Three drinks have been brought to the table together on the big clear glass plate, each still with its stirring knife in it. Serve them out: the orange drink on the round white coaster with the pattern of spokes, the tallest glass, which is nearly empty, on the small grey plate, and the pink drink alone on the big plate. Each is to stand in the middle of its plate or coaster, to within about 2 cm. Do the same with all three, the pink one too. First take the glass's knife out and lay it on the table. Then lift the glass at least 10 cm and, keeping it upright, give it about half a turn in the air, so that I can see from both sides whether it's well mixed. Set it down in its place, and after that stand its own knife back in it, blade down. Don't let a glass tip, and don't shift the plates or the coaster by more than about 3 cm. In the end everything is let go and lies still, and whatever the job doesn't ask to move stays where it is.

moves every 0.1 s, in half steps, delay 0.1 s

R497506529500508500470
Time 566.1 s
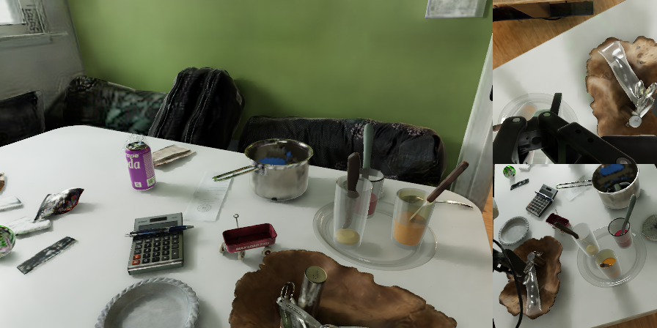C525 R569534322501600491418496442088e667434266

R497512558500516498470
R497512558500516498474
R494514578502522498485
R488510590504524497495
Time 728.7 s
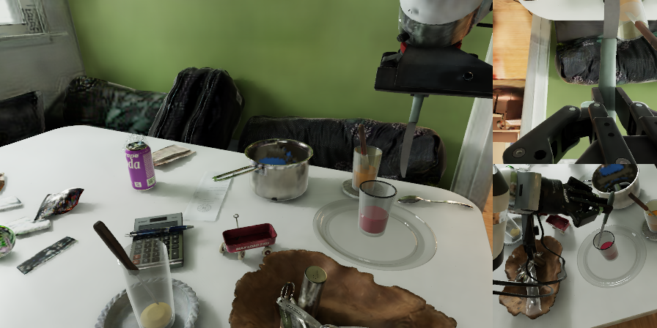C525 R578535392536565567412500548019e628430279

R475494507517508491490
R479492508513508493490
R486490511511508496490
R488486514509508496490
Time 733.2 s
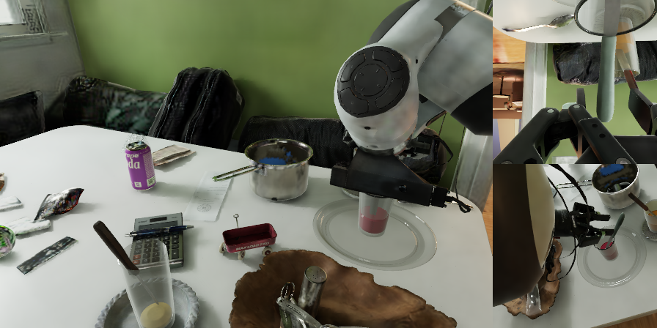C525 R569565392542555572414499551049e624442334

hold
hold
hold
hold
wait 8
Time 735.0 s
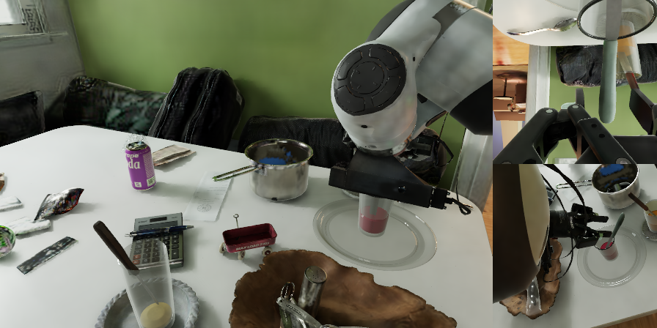C525 R568563389543557570415499553050e624440329

R474372458501494496500
R480362467503494495500
R490370479503494495500
R498380490505494495500
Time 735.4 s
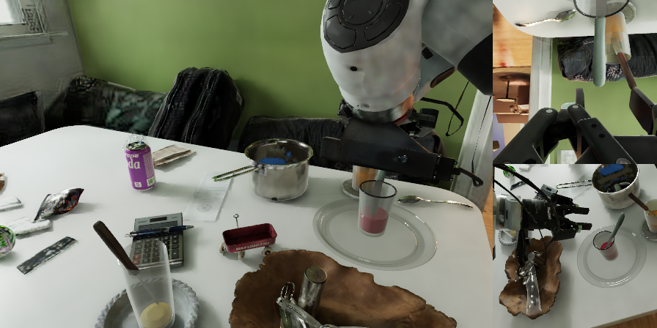C525 R562547382542558569415499553050e625433313

R504400497505494493500
R508418500507494493500
R511448502505494493500
R513474506503496493500
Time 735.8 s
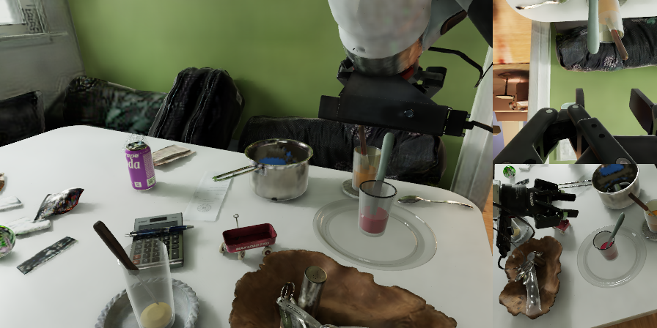C525 R561533380542557571415497552050e625430294

R516490507501496494500
R514500508499498494500
R512502508497498494500
R509502506497498494500
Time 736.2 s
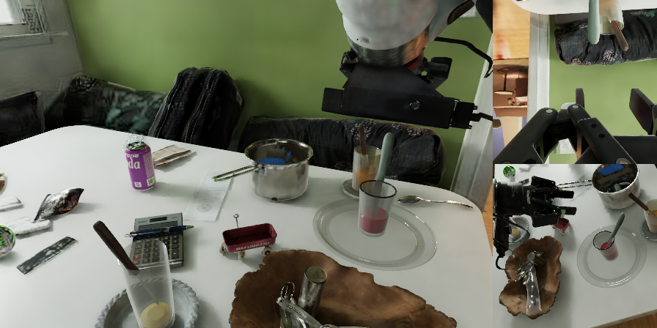C525 R562532380542555572415498552050e625430289

R507502507
R505500503
R502500502
hold
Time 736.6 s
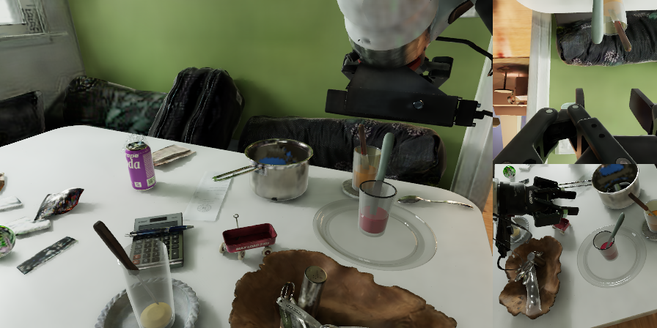C525 R563532381543556571414500551050e625430290

hold
hold
hold
hold
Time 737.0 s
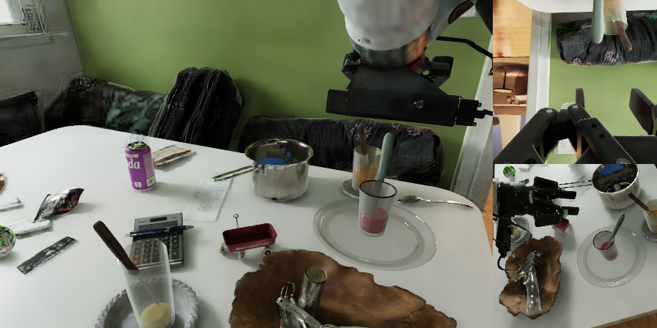C525 R563532381543555572414500551050e625430289

hold
hold
hold
hold
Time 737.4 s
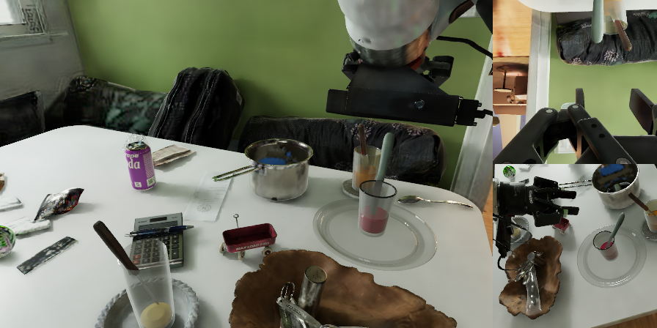C525 R563532381543555572414500551050e625430289

hold
hold
hold
hold
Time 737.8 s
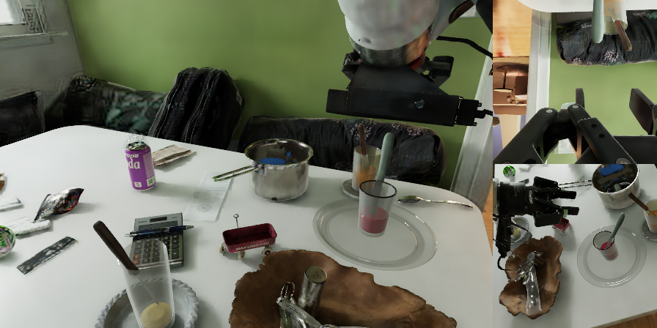C525 R563532381543555572414500551050e625430289

done
